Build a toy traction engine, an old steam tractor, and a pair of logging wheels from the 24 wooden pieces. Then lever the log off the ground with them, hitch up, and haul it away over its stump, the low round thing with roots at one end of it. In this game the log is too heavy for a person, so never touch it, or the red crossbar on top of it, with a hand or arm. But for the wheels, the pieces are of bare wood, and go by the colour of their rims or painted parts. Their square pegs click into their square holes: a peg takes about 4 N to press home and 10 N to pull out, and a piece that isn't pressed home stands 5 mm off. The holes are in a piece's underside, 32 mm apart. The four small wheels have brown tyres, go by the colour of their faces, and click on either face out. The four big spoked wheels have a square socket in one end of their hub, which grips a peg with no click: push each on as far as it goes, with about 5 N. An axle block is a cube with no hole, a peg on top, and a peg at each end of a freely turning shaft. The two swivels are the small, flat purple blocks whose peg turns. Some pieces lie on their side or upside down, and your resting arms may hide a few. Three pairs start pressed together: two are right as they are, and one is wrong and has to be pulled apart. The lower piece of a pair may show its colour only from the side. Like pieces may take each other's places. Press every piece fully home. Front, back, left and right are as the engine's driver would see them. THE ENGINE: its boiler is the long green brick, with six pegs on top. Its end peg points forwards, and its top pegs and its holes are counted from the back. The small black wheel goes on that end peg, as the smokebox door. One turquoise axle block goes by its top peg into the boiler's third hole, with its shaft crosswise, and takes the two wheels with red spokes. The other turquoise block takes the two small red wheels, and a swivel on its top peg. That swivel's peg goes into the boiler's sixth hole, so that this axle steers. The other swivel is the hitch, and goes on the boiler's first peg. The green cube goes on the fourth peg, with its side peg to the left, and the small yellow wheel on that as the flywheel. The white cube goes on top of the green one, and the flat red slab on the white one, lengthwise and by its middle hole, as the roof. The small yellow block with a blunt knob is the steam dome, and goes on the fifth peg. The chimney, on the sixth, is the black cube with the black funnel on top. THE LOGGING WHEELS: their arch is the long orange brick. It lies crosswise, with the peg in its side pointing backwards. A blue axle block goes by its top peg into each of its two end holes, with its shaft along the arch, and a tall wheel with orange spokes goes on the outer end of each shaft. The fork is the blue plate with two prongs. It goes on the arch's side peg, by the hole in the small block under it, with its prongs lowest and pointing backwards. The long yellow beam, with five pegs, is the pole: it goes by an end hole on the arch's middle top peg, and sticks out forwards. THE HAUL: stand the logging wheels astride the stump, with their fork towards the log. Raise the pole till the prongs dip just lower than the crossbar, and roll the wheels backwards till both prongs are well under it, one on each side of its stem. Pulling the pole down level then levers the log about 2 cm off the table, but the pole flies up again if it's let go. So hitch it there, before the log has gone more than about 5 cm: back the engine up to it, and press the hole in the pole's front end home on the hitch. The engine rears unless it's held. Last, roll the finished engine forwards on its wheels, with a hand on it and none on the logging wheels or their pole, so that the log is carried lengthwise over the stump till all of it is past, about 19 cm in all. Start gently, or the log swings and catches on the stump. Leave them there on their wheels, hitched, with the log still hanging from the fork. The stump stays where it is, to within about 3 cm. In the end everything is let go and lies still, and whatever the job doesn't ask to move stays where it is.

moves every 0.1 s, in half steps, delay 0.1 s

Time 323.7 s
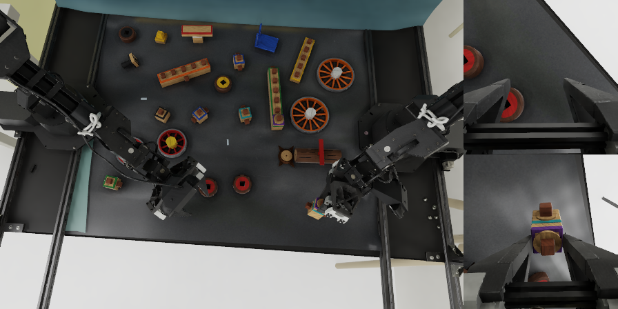C574 R553682273472590467455457421030 L486688277560568457432515428056

R409474534457576518490 L574476591512490411500
R408472548459578520490 L557466608518484413500
R413468560457576522490 L531454617526478417500
R417466568457574522490 L511446622530476419500
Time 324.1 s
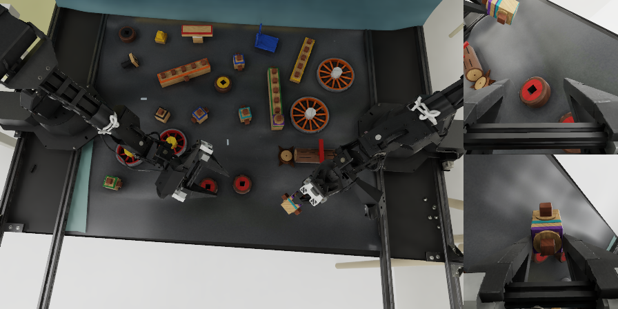C574 R537676278446576463435435461030 L500682292589531466454555430056

R423462577453572524490 L489438623535472422500
R428458585451572526490 L473432623539468426500
R438452591453564530490 L479430609537466434500
R442448597453564532490 L488432593535468442500
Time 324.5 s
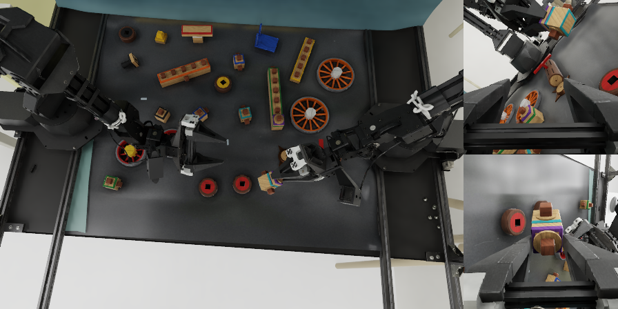C574 R524667291422555472440421510030 L499669311598492483497582442056

R455450608457564532490 L515450559522478465500
R465454620459564532490 L538466534509488486500
R481470607469554525490 L533480515502496496500
R490480589479544519490 L516490509
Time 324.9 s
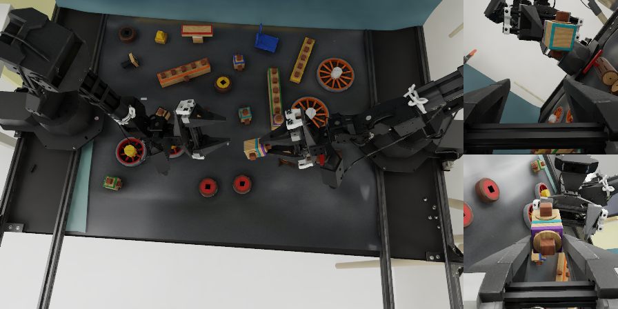C574 R517658308406534492466418547030 L503662318597479490513586451056

R498494554488526509490 L504494510
R501502528494514504490 L502492510
R503506516498506500490 L500492510
R503506512 L500494510
